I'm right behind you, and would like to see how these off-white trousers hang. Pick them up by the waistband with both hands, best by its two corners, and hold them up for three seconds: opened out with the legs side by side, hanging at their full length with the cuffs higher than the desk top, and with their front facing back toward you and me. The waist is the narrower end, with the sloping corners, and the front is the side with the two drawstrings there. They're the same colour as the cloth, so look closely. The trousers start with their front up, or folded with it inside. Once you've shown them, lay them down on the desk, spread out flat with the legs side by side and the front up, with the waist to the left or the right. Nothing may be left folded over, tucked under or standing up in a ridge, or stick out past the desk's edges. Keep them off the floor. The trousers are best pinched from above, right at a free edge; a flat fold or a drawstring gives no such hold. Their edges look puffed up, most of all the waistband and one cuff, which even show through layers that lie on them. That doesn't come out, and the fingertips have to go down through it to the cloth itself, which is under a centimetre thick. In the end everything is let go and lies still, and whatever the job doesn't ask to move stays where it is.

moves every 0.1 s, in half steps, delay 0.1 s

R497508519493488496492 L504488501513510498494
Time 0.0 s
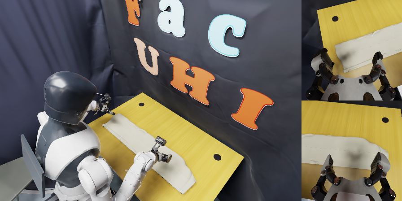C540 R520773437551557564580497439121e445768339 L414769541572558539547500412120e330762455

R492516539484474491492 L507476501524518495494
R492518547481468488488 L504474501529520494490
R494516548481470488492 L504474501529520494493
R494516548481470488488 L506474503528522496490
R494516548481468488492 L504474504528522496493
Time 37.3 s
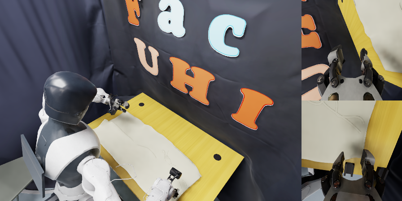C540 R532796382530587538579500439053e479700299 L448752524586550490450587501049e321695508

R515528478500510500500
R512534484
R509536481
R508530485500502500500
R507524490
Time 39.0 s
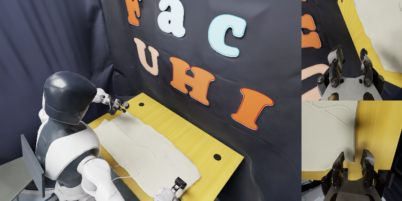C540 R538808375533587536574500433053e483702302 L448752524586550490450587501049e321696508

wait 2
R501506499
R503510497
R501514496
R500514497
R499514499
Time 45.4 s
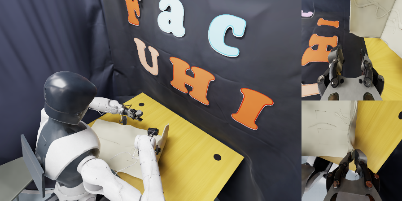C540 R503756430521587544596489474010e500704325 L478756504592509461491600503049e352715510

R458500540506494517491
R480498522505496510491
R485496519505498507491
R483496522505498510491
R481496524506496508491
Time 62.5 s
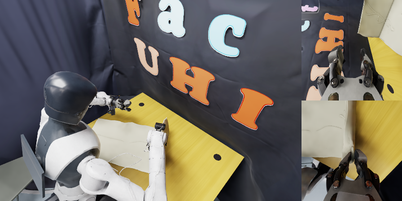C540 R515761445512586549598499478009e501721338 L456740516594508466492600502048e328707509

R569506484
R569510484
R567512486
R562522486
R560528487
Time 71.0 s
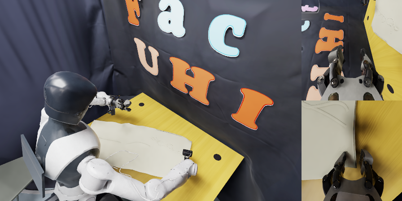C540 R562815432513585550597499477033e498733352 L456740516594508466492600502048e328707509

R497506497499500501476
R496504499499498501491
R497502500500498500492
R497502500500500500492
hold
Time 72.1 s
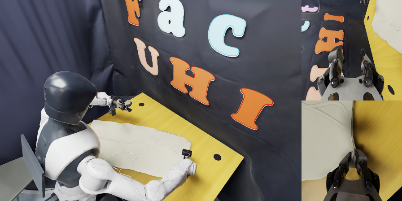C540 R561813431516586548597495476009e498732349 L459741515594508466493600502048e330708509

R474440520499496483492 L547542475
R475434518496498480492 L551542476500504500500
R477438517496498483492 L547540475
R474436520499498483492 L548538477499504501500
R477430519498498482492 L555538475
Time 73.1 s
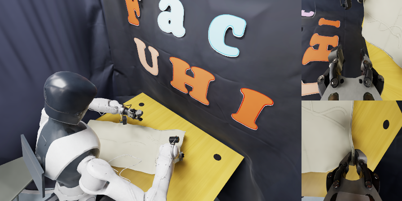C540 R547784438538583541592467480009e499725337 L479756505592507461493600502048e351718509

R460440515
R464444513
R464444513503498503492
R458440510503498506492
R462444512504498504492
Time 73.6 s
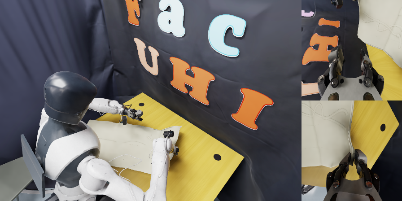C540 R537773440537583541593467481009e500724337 L479756505592507461493600502048e351718509

R462444512504498504492
R458440510504500504492
R464442510504500504492
R455450511506500508492
R445454510506500511492
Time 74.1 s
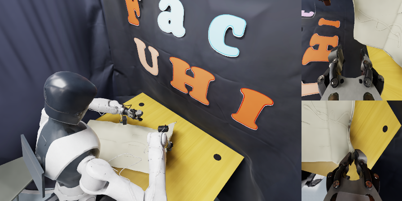C540 R526762441532585543595474482009e501722337 L479756505592508461493600502048e351718509

R451460509506498508492e507476498
R448474507506498511492e507476493
R441486503506500517492
R443490503506500517492
R442494501506500517492
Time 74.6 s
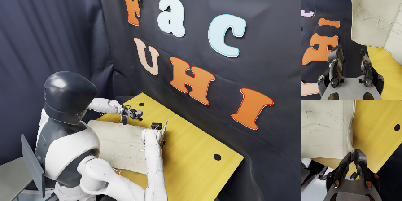C540 R510757442520587546597487482009e501719337 L479756505592508461493600502048e351718509

R441498500506500517492
R443498500505498515492e501486490
R470496500503500508492e502480491
R479496500503500506492
R475496501503500508492
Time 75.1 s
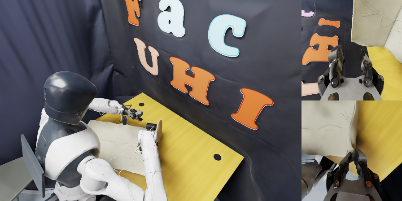C540 R498757442508587548598500482009e501718335 L479756505592508461493600502048e351718509

R473496503503500508492
R480494504503502506492
R483494504503500506492
R485494502e503486494
R487494502503500503492e503484494
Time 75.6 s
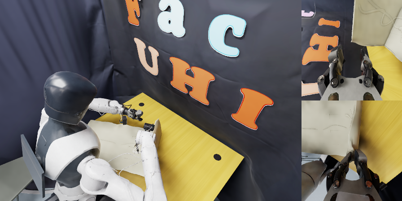C540 R492758441502587549598507482009e501718334 L479756505592508461493600502048e351718509

R490494502503502503492
R490494505
R492494503503500503492
R496496502
R500494503
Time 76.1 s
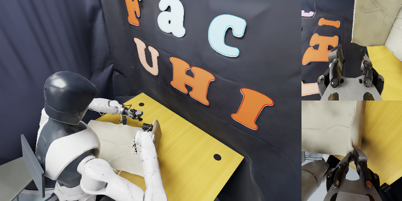C540 R489758441500587550598510482009e501716334 L479756505592508461493600502048e351718509

R502494504
R502492504
R502492504
R502492504
R502494504
R503496503
R501496501
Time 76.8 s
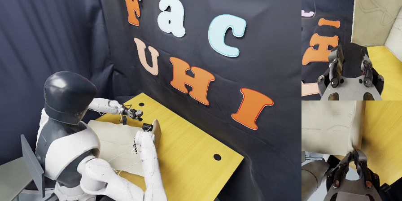C540 R489758441500586550598511482009e501716334 L479756505592508461493600502048e351718509

hold
hold
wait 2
L528504490500496500500
L554508479500492500500
L568508467500494500500
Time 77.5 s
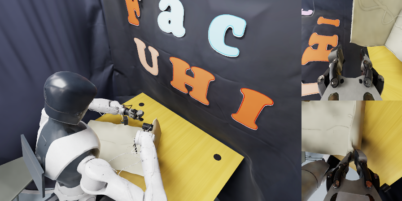C540 R489757442500586551598511482009e501716334 L482757504593508464493600502048e353719508

L567508471500494500500
L539504484
L536500487
L542500492501498501500
L545498484
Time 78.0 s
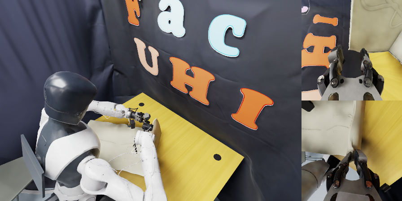C540 R489757441500586551598511482009e501716334 L495759499594508467492600502048e363722506

L525498493
L520498496
L521498498
L524496495
L518496498
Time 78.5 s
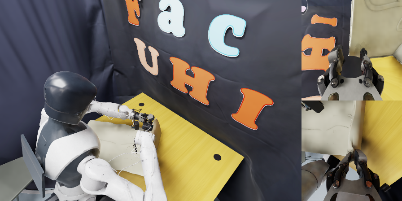C540 R489757441500586551598511482009e501716334 L502759496594508467492600502048e370723504

L515494498
L515494498
L515494498
L517494499
L511494499
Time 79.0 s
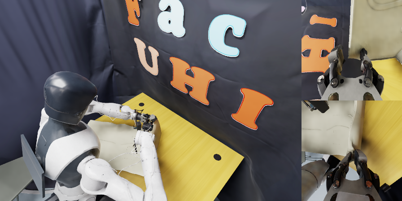C540 R489757441500586551598511482009e501716334 L505759495594509467492600503048e374723502

L506492500
L501492501
L501492501
L503492500
L503492500
L501494501
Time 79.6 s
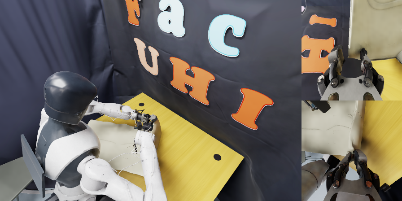C540 R489757441500586551598510482009e501716334 L506759495594509467492600503048e375723502

L501496501
hold
hold
L500498500500498500460
L500498500500498500460
L500500497500500500465
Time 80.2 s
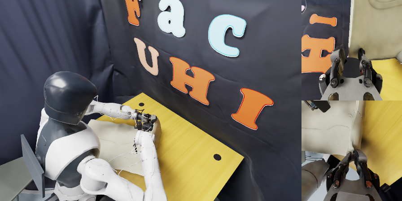C540 R489757442500586551598510482009e501716334 L506758496594508468492600502026e375723502

L500502500500500500484
L499504499500500500492
L499504499500500500492
L499504499499500501492
hold
hold
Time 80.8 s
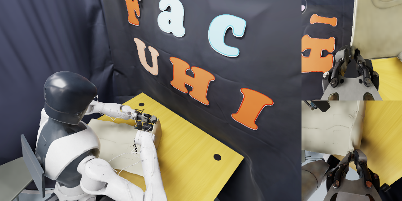C540 R489757442500586551598510482009e501716334 L506758496594508468492600502009e374723502

hold
hold
R504484504500498497492 L502484504
R507468507 L500466508500498500492
R512450514500498494492 L502446515500496497492
R513442515500498494492 L504438517
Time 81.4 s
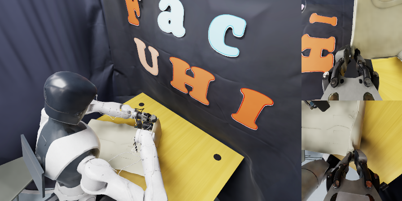C540 R489753442500587550598509483009e502715335 L506755496594509468491600501009e373721503

R518436516501498493492 L504430520501496499492
R519430518501498493492e514460526 L504424520
R521424519500498492492e514450529 L504416520501496496492
R524418519498500490492 L504412522501494496492
R522414520500498492491 L504406522501494499492
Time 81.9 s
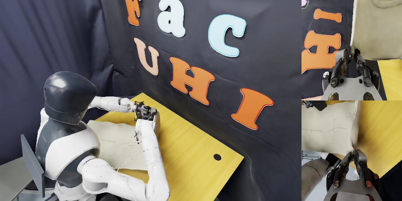C540 R493737446504587549599503485009e505707343 L507739501596508472491600501009e370715507

R524410522501498490492 L503402524
R525402523501498490492e504420525 L503394527500494497492e491472510
R527398524502498489491 L503392527500494497492e492474509
R532390524502498486492 L501384528501492496492
R531388525501496484492e482392519 L500380530503490497492
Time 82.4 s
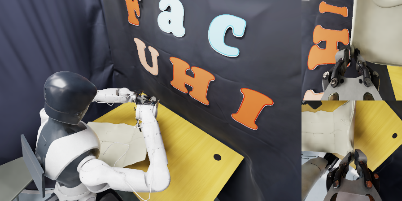C540 R498715451509587548599496489009e506691351 L507717507597509477491600500009e367707509

R534386528500492476492 L497378530501488496492
R537384531500490470492 L494378533501486496492
R533390532501486469492 L492384533501482496492
R533392530501484466492 L489386533501482496492
R533396530503484464492e466434520 L487388529501482496492
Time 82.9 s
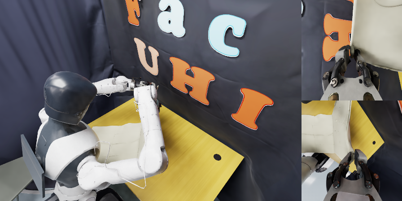C540 R505689458522584549596473501009e500669357 L506691515599509490491600499009e366698511

R531396531504484466492 L487388529501480496492e503474500
R530400530507484466492 L484390526501480496492e504478498
R527404530507484466492 L483394525501480496492
R520410526507482469492e472460504 L477400519501480496492
R515414522509480470492e473462494 L469404513503480494492
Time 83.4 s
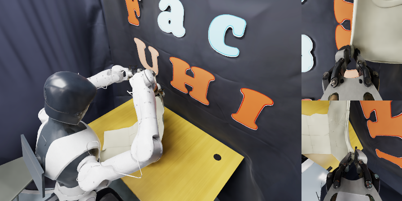C540 R511666466538573557582445516009e494658362 L502667522599508508492600498009e366691511

R515420513509480470492 L463414502503480494492
R509426511511480470492 L460420499501478496492
R506430511513478471492 L456424498501476496492
R503430511513478471492e493490480 L453422495503476494492
R500428508514478472492e495492479 L451420488504478496492
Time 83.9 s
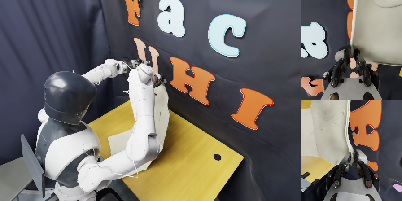C540 R513648471542557570559424526009e490653360 L493649524596506529495600497009e364685511

R500426506516478474492 L451420485503478497492
R488424492517480475492 L442416472503480497492e508472494
R475420483516482477492 L433414461503480497492e505468491
R460420469516484479492 L427414450501484496492
R454422461515486484492 L425416445504486496492
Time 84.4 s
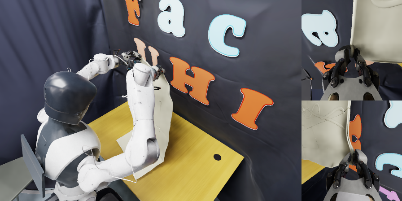C540 R509631471538539584535410525009e490653355 L479632518588505547496600497009e365677509

R450424457513486485492 L424418444504488496492
R451426456515488484492 L424420441503488497492
R450426454515488484492 L424422441503488497492e472424474
R450426454513488485492 L424420441503488497492e466418469
R446426456515488487492 L421420444504486496492
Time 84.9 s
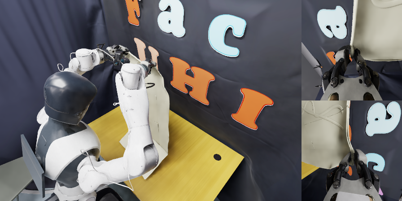C540 R497614461532525591520404519009e489652347 L460615504583505556496600496009e361663505

R447428454515488487492 L424424444504486496492
R453440454512492490492 L434438448503490497492
R456450457511494494492 L440444456504492496492e430428449
R467464468507496495492 L456460474503494497492
R469468466507498495492 L458464469503496497492
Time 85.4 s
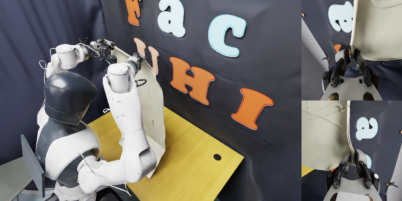C540 R485601452526514596510401512009e486650342 L445601492578504562497600498009e350646495

R464468459507500495492 L453466465
R460464455507500495492 L451464461503496494492e449466459
R461466457506500497492 L453464465503496494492e453470460
R467470462506500497492 L459468468
R469468463506500497492 L462468471
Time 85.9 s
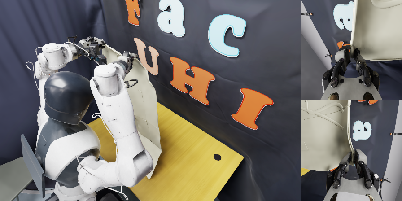C540 R476595443525511596506401509009e483648338 L435595483577502564498600498009e340639486

R473470467506500497492 L468468476503498497492
R477466468506500497492 L471464476504498496492
R480466474 L475466480e472484466
R483464477506502497492 L475464483501498496492e470484465
R486462479507502498492 L477462487
